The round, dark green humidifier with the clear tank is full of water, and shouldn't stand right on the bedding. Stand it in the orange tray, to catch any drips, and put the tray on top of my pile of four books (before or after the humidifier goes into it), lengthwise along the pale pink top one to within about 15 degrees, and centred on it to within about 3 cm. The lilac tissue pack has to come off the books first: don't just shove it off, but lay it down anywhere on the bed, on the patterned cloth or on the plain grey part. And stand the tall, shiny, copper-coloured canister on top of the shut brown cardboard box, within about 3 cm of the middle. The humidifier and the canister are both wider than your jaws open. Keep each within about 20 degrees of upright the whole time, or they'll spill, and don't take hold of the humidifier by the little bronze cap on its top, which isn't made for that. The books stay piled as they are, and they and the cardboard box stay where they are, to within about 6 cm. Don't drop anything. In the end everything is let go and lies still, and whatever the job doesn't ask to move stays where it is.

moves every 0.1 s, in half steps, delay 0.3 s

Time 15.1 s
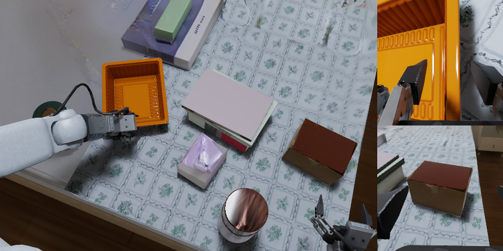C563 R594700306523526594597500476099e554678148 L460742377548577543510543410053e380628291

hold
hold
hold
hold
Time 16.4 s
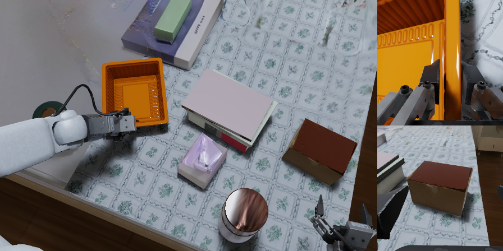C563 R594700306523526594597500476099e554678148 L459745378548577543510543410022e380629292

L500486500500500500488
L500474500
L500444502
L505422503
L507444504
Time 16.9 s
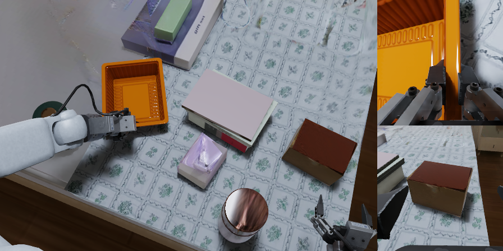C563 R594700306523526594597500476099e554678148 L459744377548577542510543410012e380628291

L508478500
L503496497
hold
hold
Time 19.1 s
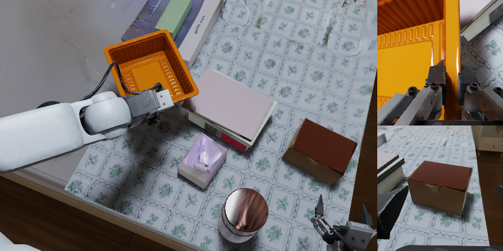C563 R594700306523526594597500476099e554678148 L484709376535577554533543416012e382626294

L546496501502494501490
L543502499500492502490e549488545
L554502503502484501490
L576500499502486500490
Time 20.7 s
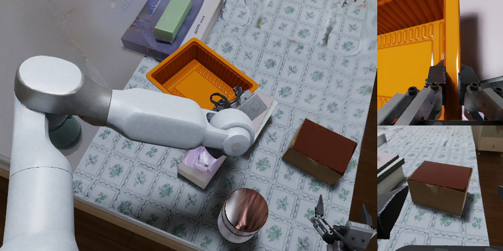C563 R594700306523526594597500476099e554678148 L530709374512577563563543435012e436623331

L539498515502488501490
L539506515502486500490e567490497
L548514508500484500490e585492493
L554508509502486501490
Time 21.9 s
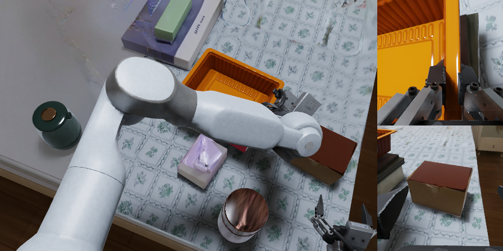C563 R594700306523526594597500476099e554678148 L554714375497577564576543452012e474621330

L503516503500496500490
L504514501
L502508501
L500504502
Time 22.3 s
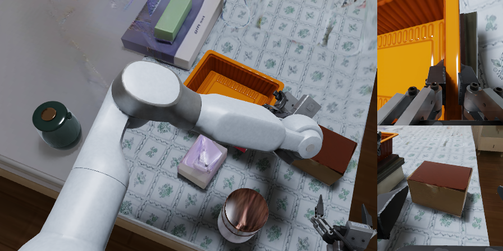C563 R594700306523526594597500476099e554678148 L555717376496577564577543453012e476623330

L500504500
L500504500
hold
hold
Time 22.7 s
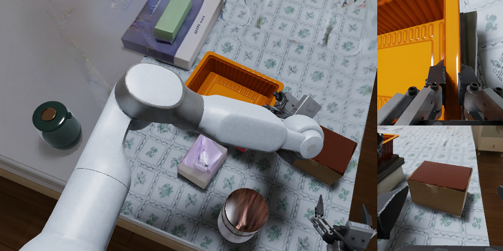C563 R594700306523526594597500476099e554678148 L556718376495577564577543453012e477624329

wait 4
L500500500500500500540
L502500500500500500540
R491498504498496500500e532494496 L513472493500500500540
R480496509496490501500e545494497 L523444486500500500540
R484494508498492500500 L521452493502502500540
R484494508498492500500 L512454489502504500535
R474496511496488501500 L504442484500502500520
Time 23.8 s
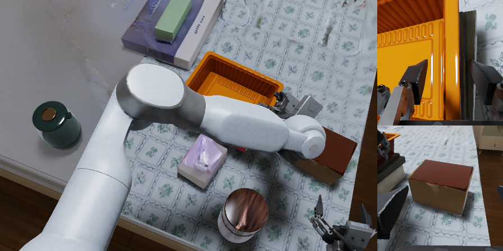C563 R593700306521527594598500478099e557677147 L556716375495577563577543454057e478623329

R470492514496486501500 L511424485501502498508
R471492516494486501500 L477450489501506498500e465448509
R471490516494484500500 L442478492501508496500e436452514
R471488516496484499500 L424492495503506495500
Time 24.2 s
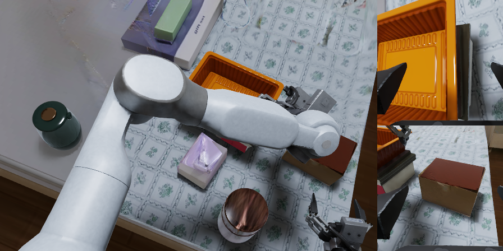C563 R589699308514530594599500485099e562677148 L559705372496577564577543453098e477617329

R482492509498492500500 L458494488501506498500
R480494509498492500500 L459498486500508498500
R472496511496488499500e543500514 L443496494501508496500
R471492516494484500500e552498518 L425500497501506496500e419472500
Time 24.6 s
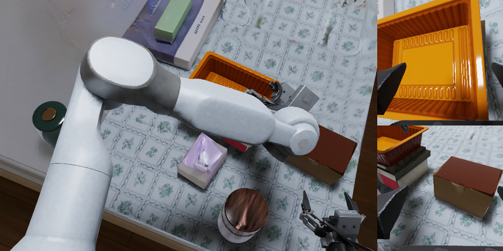C563 R583698311504534594600500495099e569678151 L549700372500576565577541452098e465609332

R480494511496490501500 L458500490499506496500e456470497
R482490511498492499500 L456496491501506498500
R474494511496488499500 L441496495501508496500
R470490514496484499500e554494523 L424502493501508496500
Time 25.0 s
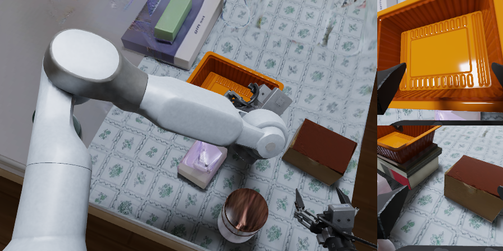C563 R578698313497538593600500503099e576678153 L538701371505576565576539448098e452606332

R482494509498490500500e549490514 L454498491
R482496509498490499500 L455500487499504496500
R474498511494488500500 L443496494500506494500
R471494516494486500500 L424500495499506496500
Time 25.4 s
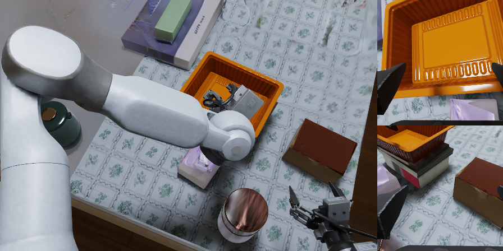C563 R574697315490540591599500511099e581678156 L527700371510574566575538446098e440603331

R480494511498490499500e547488521 L456500491500506498500
R482498509498490499500e555482521 L454498491499506496500e433508474
R475500508493486498500 L442498492499508494500e409514459
R472496513493486498500 L424500493499504496500
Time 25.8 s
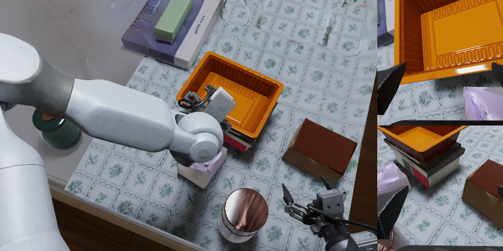C563 R569695317482543588598500520099e589678162 L514701370515574566574535443098e423603326

R482494511498492499500 L456498491
R480498509498490499500e550476526 L457498493499506496500
R473502509496486499500e565468535 L443496494500508494500
R474500513495486497500 L422502495499504494500
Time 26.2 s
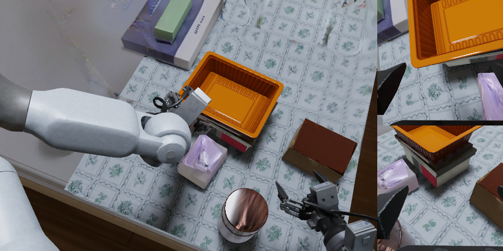C563 R564695319476547585596500528099e598676168 L503701370520574565573533440098e407605318

R482500509496492499500 L457500493
R480498509498490499500e541476533 L455498495500504498500
R471500509496486499500e554468540 L443496494501508496500
R474502511495486495500 L424500495499504494500e420536399
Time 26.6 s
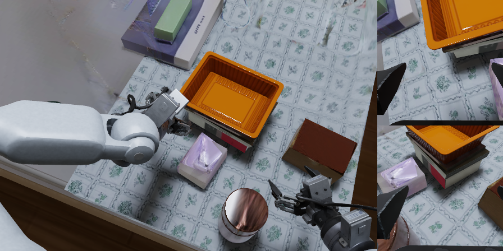C563 R560695321469549582594500535099e606673173 L492701369525573564572530437098e394606309

R481502507497490497500 L455498493
R482502509498490499500e531478533 L456498497499504496500
R473504509495488497500e538472544 L445496496499508494500
R472504511495486495500 L421500500499504494500
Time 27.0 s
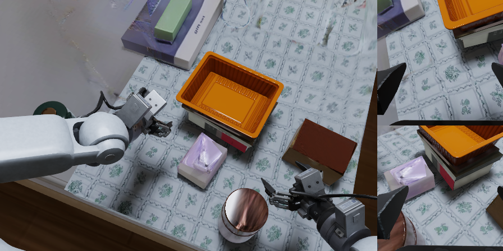C563 R554694323463552577590500543099e614669181 L479701368530572562570528434098e379611291

R479502507498490499500 L451498502
R482502509498492499500e523480531 L449498503499500496500
R473506509495488497500e529474542 L440496499499506494500
R472506511497484497500 L419498504499502496500
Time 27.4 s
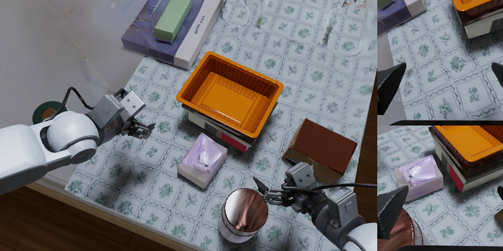C563 R549695324457555572586500551099e619666189 L468701367536572560567524430098e371617274

R481506507498490499500 L448496507
R481506507498492499500 L450498505499502496500e494496460
R471506507497488497500e522476544 L438496499499506494500e493492450
R468506510497486497500e526468553 L414502503499502496500
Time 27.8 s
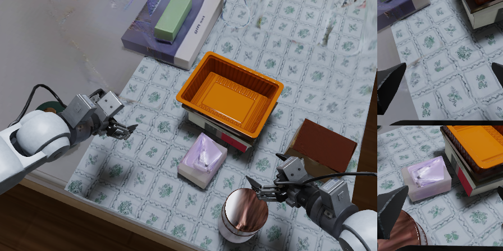C563 R544695326452557567581500558099e623663197 L457701367540571558566522428098e367622260

R483506506497490497500 L445500504
R479508505498490499500 L445500504500502498500
R471508507497486497500 L438496499499506494500
R467510508497486497500e513476550 L415500505499502496500
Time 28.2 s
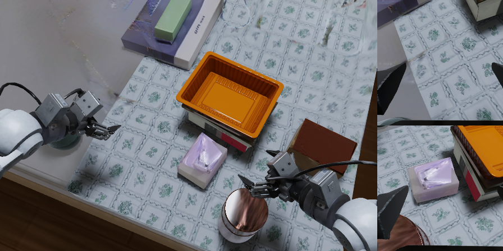C563 R538696328448559562576500565099e625660204 L446701366545571555563519425098e366622251

R482506509500492498500e518466539 L441500505e499486488
R483512504497490497500 L443500504498502499500e499482494
R472512505497486497500 L438500499497506495500
R467510508497486497500 L417500505499504496500
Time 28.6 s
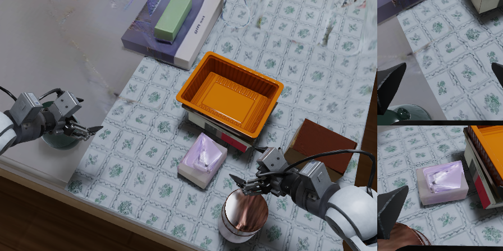C563 R532697329443560556570500571099e626658212 L434701366549570552561516422098e366622245

R481508507498492499500e508474537 L439500503
R479510507500490498500e510468539 L441498505498500499500
R475516506499486494500 L438498499497506495500
R467514507497486497500 L417500505497504497500
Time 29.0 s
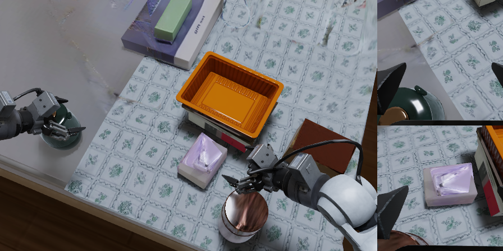C563 R527699330439562550564501577099e626656220 L423701365553569549558512419098e366620244

R481508507500492498500 L441500505e499486511
R481512507500490498500e501474537 L444498506500500498500e500484515
R469514506498486499500e500468549 L438498501497506495500
R467518507497486497500 L418500502497504497500
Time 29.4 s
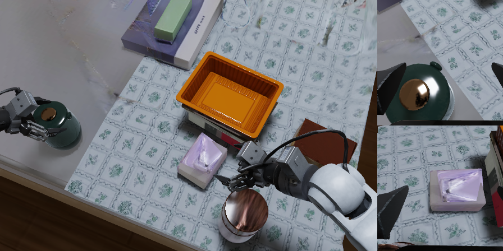C563 R521701331436564544557500582099e626653228 L410701364557569545555509417098e366620245

R478514504499492496500 L441502505
R481512505499490496500 L445506502498502499500
R474512505500488498500e492476541 L446506499497508495500
R475510508500490498500e494472541 L435508504498504499500
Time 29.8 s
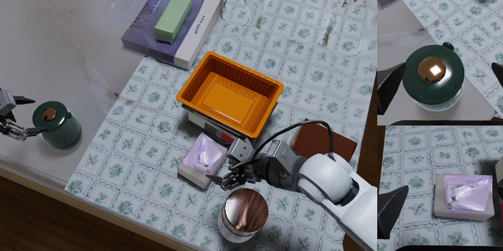C563 R515703332434565538550500587099e625649236 L399701364561568542552506415098e366618250

R485514504499492496500 L441508503498500500500
R488506503 L466502503
R492506502500496498500 L480510501500502498500e505490528
R491504504e499476521 L488516501500506498500e505490536
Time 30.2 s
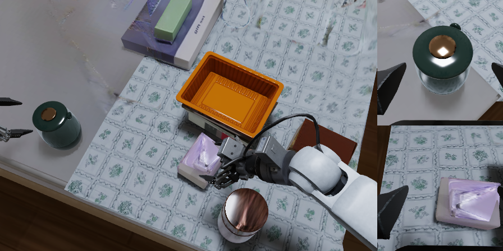C563 R511705332432566533544500590099e624646243 L390702363564567537548503412098e367618255

R493504504500496500500e500472523 L483522498
R496506501 L485516498498502500500
R496506501500498498500 L491512498500504500500
R492502502 L492512500
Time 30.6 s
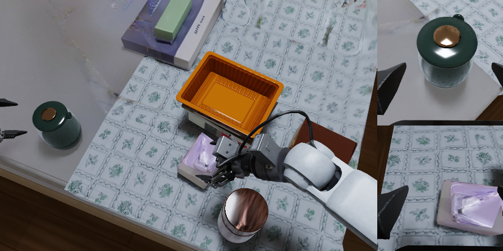C563 R508706333431566530540500592099e623644247 L385705363566567535545502411098e367617262

R494502501500496500500e498480517 L489514499498502500500
R496504501e499474519 L491514498498504500500
R501504504 L494506501
L494502500
